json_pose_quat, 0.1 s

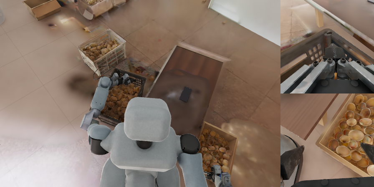R -34 -443 345, 58 12 -81, 18 -98 -1, 101. L 650 111 340, 46 -76 -45, -86 -52 0, 0. Camera -171 17 1520, 50 2 -86, 7 -100 1
{"right": {"position": [-0.034, -0.443, 0.345], "rotation": [0.034, -0.947, -0.086, -0.308], "gripper": 0.101}, "left": {"position": [0.650, 0.111, 0.340], "rotation": [0.259, 0.742, -0.418, 0.455], "gripper": 0.000}}

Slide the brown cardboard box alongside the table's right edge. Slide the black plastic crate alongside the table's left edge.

{"left": {"position": [0.652, 0.105, 0.334], "rotation": [0.260, 0.741, -0.420, 0.456]}}
